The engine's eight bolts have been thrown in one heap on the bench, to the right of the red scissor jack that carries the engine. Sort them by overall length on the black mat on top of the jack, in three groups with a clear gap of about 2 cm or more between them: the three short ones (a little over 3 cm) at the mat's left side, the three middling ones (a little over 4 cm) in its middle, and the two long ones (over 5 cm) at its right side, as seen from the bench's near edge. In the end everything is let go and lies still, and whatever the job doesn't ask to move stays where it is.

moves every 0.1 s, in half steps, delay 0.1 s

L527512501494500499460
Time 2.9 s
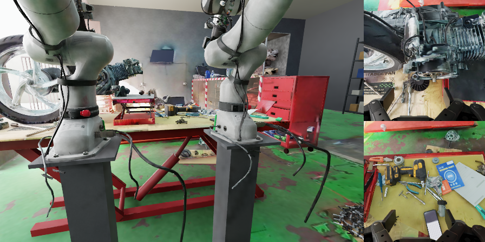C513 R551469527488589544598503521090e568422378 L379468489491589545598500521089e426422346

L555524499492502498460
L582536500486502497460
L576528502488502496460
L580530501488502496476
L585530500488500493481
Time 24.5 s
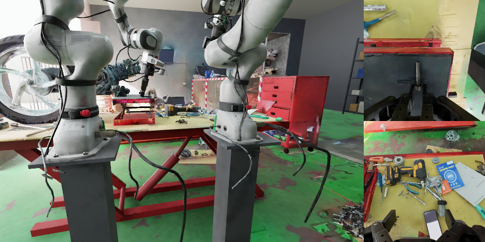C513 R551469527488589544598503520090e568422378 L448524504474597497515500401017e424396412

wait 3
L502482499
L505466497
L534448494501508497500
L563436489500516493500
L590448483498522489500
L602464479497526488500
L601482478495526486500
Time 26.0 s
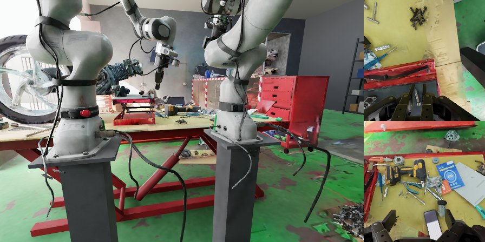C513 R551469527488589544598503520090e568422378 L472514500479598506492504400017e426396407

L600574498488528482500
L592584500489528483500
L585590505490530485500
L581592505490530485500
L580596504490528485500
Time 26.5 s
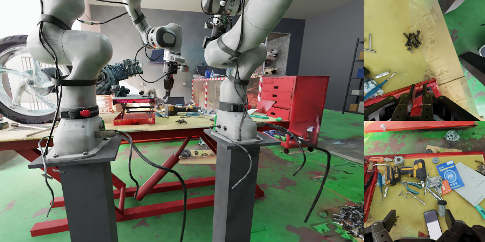C513 R551469527488589544598503520090e568422378 L486525499487599506476503403017e426397419

L580596504488528486500
L580594504488526486500
L580590504491524487500
L574582506491520487500
L565572504492516488500
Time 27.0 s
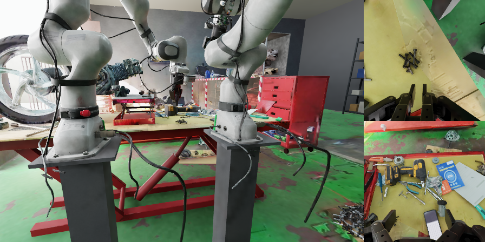C513 R551469527488589544598503520090e568422378 L497539499493600504459501409017e426402436

L555560503493512490500
L542542505494508492500
L538536506496506493500
L535532505497506492500
L532530505498506494500
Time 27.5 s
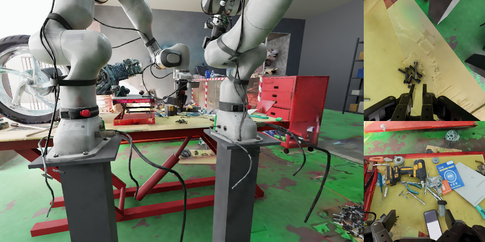C513 R551469527488589544598503520090e568422378 L503547499497600502453500412017e428407446

L533530502497506492500
L530530501497504495500
L530530501496504493500
L529530504496504493500
L529528504496504493500
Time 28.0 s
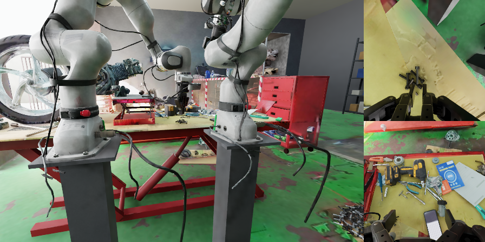C513 R551469527488589544598503520090e568422378 L505550498497600502450500413017e429409449

L525524505497504495500
L522520504498504494500
L519518504498502494500
L518516502
L516514502
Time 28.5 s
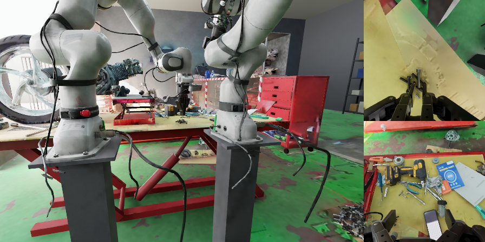C513 R551469527488589544598503520090e568422378 L507551499498600501449500414017e429411451

L514514500
L510510500
L506506501
hold
hold
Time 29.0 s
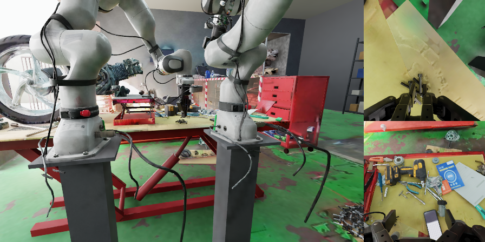C513 R551469527488589544598503520090e568422378 L509553499500600500448500414017e430412453

L497496502
L496496501
L496496501
L497496499
L498496497
L498496497
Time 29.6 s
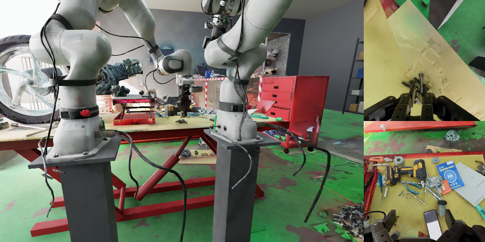C513 R551469527488589544598503520090e568422378 L509553499501600500448500414017e430412453

L498496497
L498496497
L514506488
L525514480501498502500
L535520474
L532522476
L525532483498498501500
L514538495
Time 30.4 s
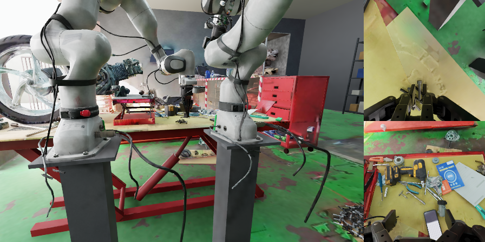C513 R551469527488589544598503520090e568422378 L512554496500600501449501414017e431413453

L509540503
L509540506
L511534505
L512532504
L512532504
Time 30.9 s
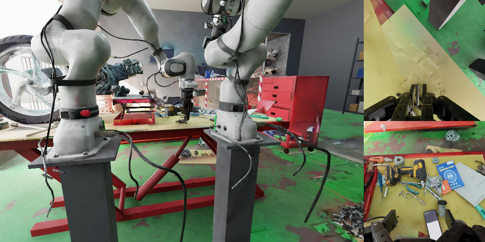C513 R551469527488589544598503520090e568422378 L512558495500600501450501414017e433415455

L512528504
L512526504
L512524504
L511520505
L509518503
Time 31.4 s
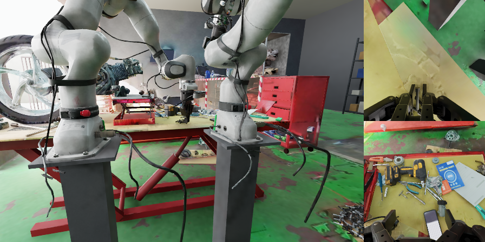C513 R551469527488589544598503520090e568422378 L512560495500600501450501414017e434416456

L509516503
L509514503
L509514503
L509514503
L508510502
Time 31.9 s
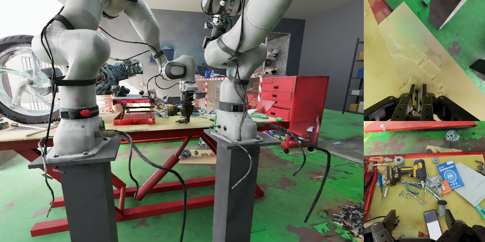C513 R551469527488589544598503520090e568422378 L513561495500600501450501414017e434417457

L506506501
hold
hold
L496496501
L496496501
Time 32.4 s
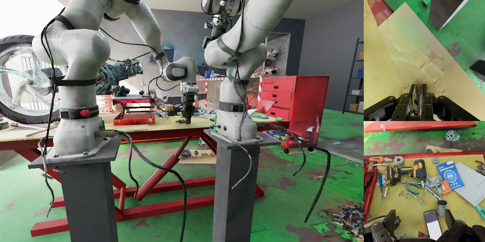C513 R551469527488589544598503520090e568422378 L514563496500600500450500414017e435418458

L496496501
L496496501
L496496501
L496496501
L496496501
L494496499500498500482
L494496499500498500482
L496496498500498500483
L496496498500500500490
L498496497500500500490
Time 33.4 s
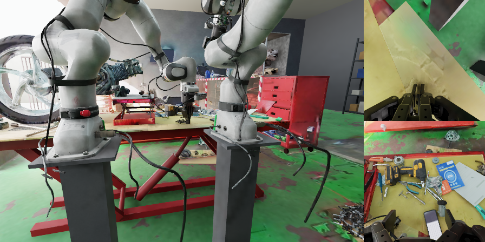C513 R551469527488589544598503520090e568422378 L514563496500600500450500413010e435418458

L498496497500500500490
L498496497
L498496497
L498498497
L497498495
L498484494
L499470496
L495454496500488500490
L488442496498478501490
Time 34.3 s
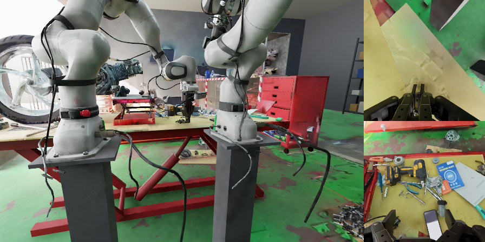C513 R551469527488589544598503520090e568422378 L514561496501600501450501413010e434417457

L476440492497464502490
L468442488497456502490
L459452486497450502490
L453458484497448502490
L455468484497452502490
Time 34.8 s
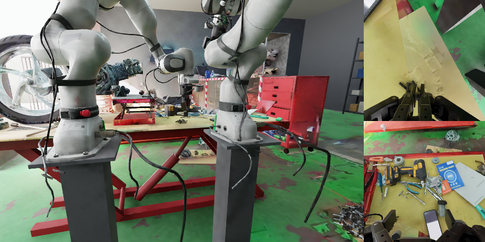C513 R551469527488589544598503520090e568422378 L510552496501600502471502404010e431410450

L464474486496462501490
L474480486497470499490
L482482488497474499490
L490486490496480498490
L494486492496482498490
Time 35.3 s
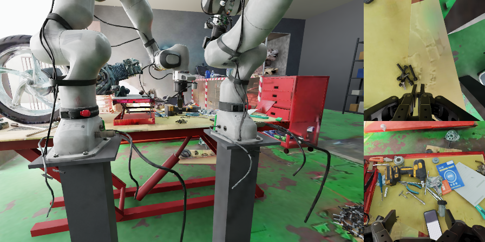C513 R551469527488589544598503520090e568422378 L503548495499600502492502400010e429406443

L493486493496482498490
L494486495496482498490
L498488494498486497490
L503490493498492497490
L508492494498494497490
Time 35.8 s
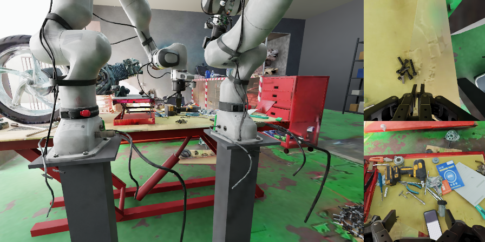C513 R551469527488589544598503520090e568422378 L500547495499600501501501400010e428404440

L511492495498496497490
L512494497
L512494497
L511494498
L509494499
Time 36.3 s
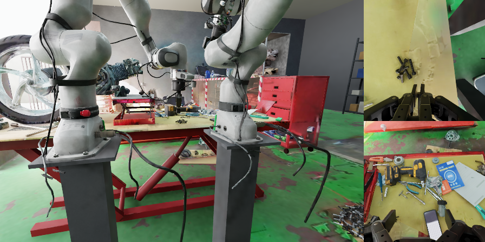C513 R551469527488589544598503520090e568422378 L501546494499600501503501400010e428404440

L506496501
L503498501
hold
hold
hold
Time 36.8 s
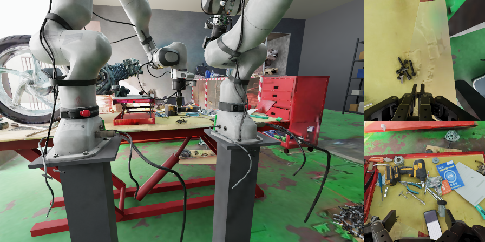C513 R551469527488589544598503520090e568422378 L501546494500600501504501400010e428404439

L481460508499500496490
L460420515499498491490
L436382524500496490490
L411362529505494494490
L390362524508494497490
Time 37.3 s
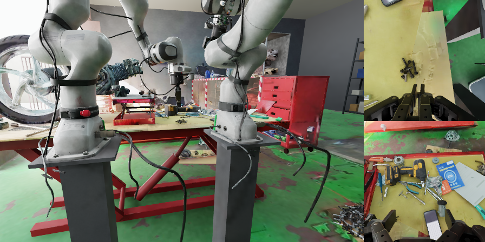C513 R551469527488589544598503520090e568422378 L500536496508600497505497400010e426401431

L381372518508492497490
L379408510507494496490
L377440508505494497490
L382468508502494496490
L415490502
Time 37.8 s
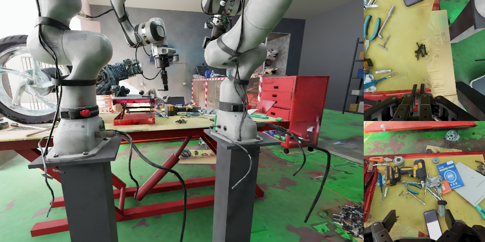C513 R551469527488589544598503520090e568422378 L481515501513599502508501400010e424396405

L419500502498496497490
L416506501497496495490
L403506503498496494490
L416506501498496497490
L413504501499494496490
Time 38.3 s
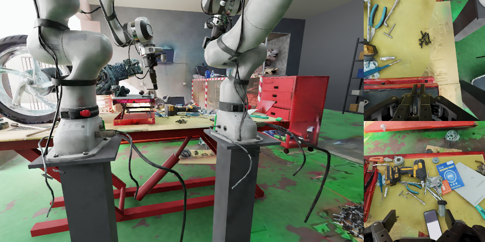C513 R551469527488589544598503520090e568422378 L466514503518598503510501401010e422396399

L412504499499494496490
L403504500498494494490
L420504499
L424510498498496497490
L435516496498496497490
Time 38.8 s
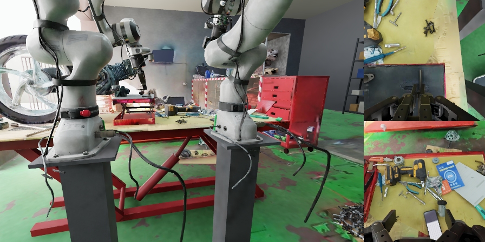C513 R551469527488589544598503521090e568422378 L452515505521598504513501401010e420396397

L439520495
L443520498498498497490
L460516498
L470520499
L477526499
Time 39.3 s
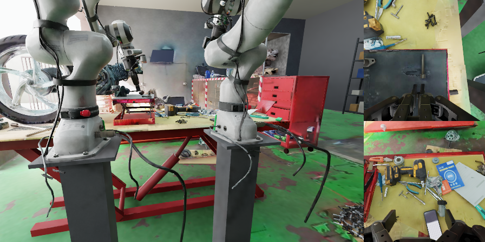C513 R551469527488589544598503521090e568422378 L443516505524597504514501401010e419396397

L478528500
L479532502
L482528502
L483530504
L487532506
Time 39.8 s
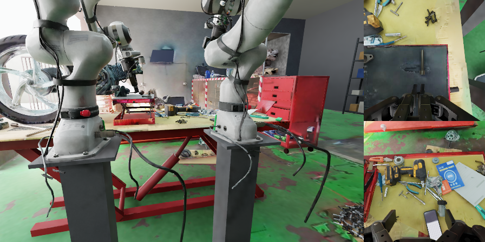C513 R551469527488589544598503521090e568422378 L441518504524597505514502401010e419396397

L489530505
L490530507
L492530506
L492528506
L492526506
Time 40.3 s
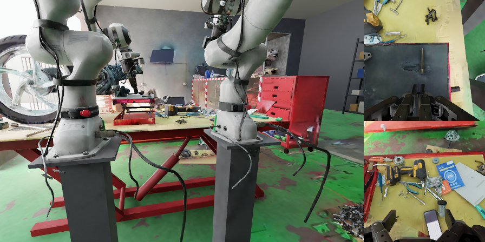C513 R551469527488589544598503521090e568422378 L440520504523597505514502401010e419396398

L492522506
L493520507
L495518506
L495514506
L497506507
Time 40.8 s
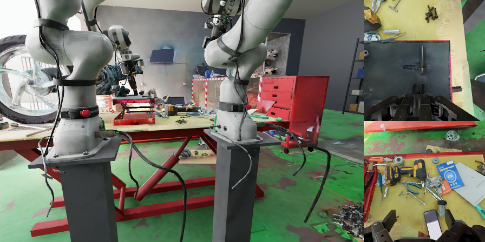C513 R551469527488589544598503521090e568422378 L440523504524597504514501401010e419395401

L499498506
L502492506
L502492503
L500494500
L499498496
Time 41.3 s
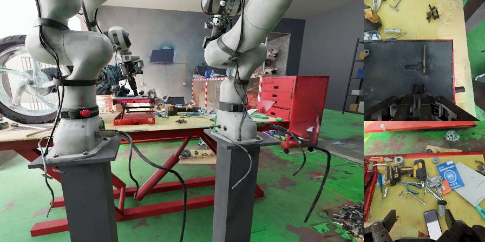C513 R551469527488589544598503521090e568422378 L439523505524597504515501401010e418395403

L498498494
L498500494
L498500494
L499498496
L499498496
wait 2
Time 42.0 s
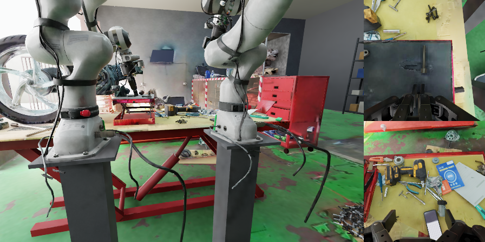C513 R551469527488589544598503521090e568422378 L440523505524597503514500401010e418395403

hold
hold
L497498499500500500514
L497498499500500500508
L497498499500500500508
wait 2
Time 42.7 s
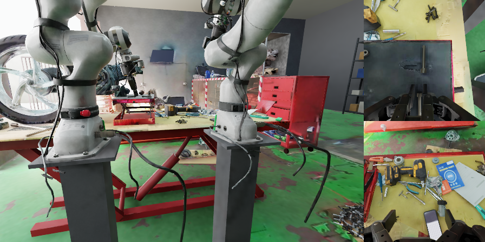C513 R551469527488589544598503521090e568422378 L440523505524597503514500401018e418395403

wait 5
L504484499
L506468498
L532454500501500502494
L555448503502500506494
L560458503502500506494
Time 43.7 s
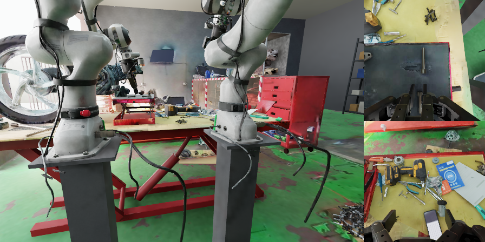C513 R551469527488589544598503521090e568422378 L441519505524597503513500401015e419395400

L579474502500500507500
L589488503498502508500
L594496504497502509500
L604502507497502509500
L609508511496502508500
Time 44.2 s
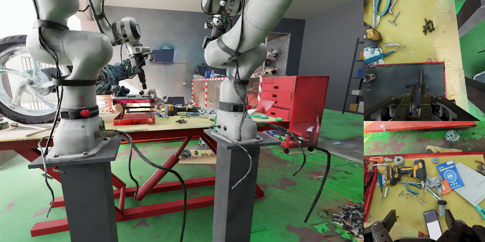C513 R551469527488589544598503521090e568422378 L454513505519598504510502400012e421396397

L608516514495504506500
L609534515495504506500
L608550516493504504500
L607558519493502504500
L600576519495502503500
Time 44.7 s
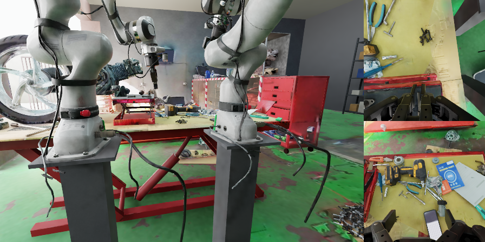C513 R551469527488589544598503521090e568422378 L469514505511599503505502400012e423396403

L592592518497502502500
L585600515496504501500
L578608512496504501500
L574610510496504501500
L573608508496502501500
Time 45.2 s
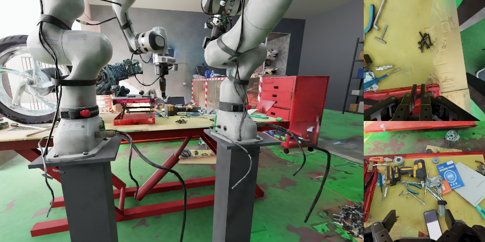C513 R551469527488589544598503521090e568422378 L479527506504600502501502400012e424397419

L574604506494502499500
L573596504
L565584504495500496500
L558574504498500497500
L547554502
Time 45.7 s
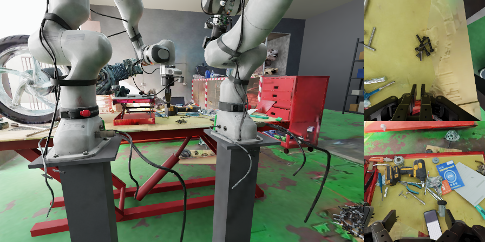C513 R551469527488589544598503521090e568422378 L486542507500600501498501400012e425402436

L546546500
L542540498497498495500
L540540499
L540540499
L539540497498498497500
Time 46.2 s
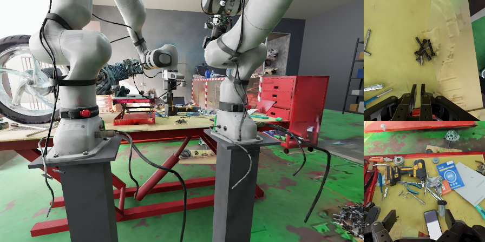C513 R551469527488589544598503521090e568422378 L488546507499600501496501400012e426405442

L541542496
L542542494
L540540495498498494500
L537534494498498494500
L535530495498498494500
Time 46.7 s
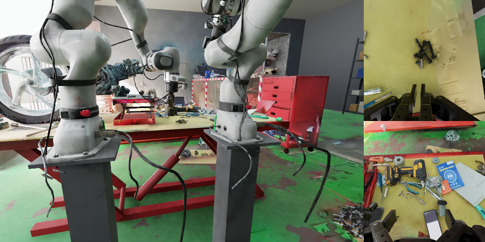C513 R551469527488589544598503521090e568422378 L489550507497600501495501400012e427406444

L534526496498496494500
L533524495498496494500
L533522495498496494500
L532524493498496494500
L528522495498498494500
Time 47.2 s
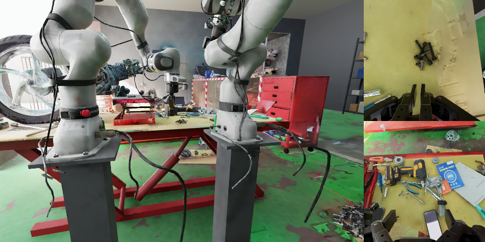C513 R551469527488589544598503521090e568422378 L491550507498600501496501400012e428407446

L519518497
L510510500
hold
L498494504
L497492502
